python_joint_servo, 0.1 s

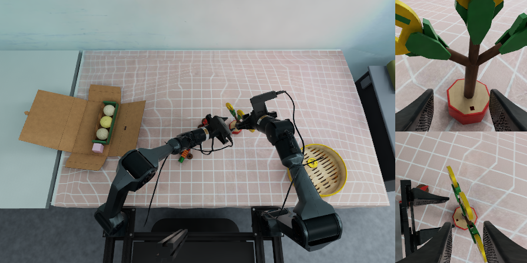R joints 11 79 -67 7 45 -10, 360 -207 221, 56 19 -81, 32 -95 0, 28. L joints -44 126 -77 37 -26 -28, 387 -153 75, 45 -79 -41, -87 -50 0, 51. Camera 6 -21 1016, 35 0 -94, 0 -100 0
right.servo_j([0.183, 1.374, -1.161, 0.125, 0.794, -0.183])
right.gripper.move(0.028)
left.servo_j([-0.773, 2.199, -1.348, 0.643, -0.445, -0.489])
left.gripper.move(0.051)

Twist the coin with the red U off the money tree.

left.servo_j([-0.784, 2.218, -1.368, 0.623, -0.437, -0.474])
left.gripper.move(0.050)
